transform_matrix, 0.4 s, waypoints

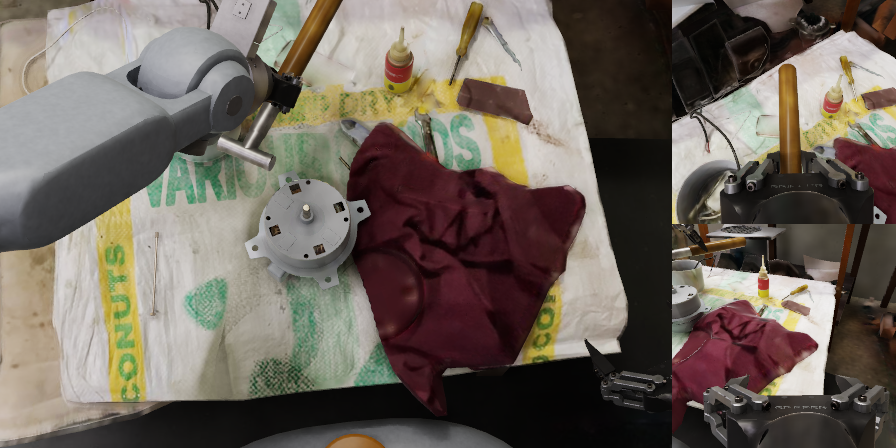R 304 -314 113, 78 25 -57, 31 -95 0, 102. L 624 29 152, 42 -27 -87, -54 -84 0, 25. Camera 102 32 1175, 32 -4 -95, -12 -99 0
right matrix: 0.546 0.306 0.780 0.304 0.178 -0.952 0.249 -0.314 0.819 0.003 -0.574 0.113; gripper: 0.102
left matrix: 0.730 -0.540 0.419 0.624 -0.466 -0.842 -0.274 0.029 0.500 0.005 -0.866 0.152; gripper: 0.025

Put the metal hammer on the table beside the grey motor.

right matrix: 0.558 0.322 0.765 0.309 0.198 -0.947 0.255 -0.306 0.806 0.009 -0.592 0.115
left matrix: 0.747 -0.512 0.423 0.599 -0.442 -0.859 -0.259 0.072 0.496 0.006 -0.868 0.150; gripper: 0.000
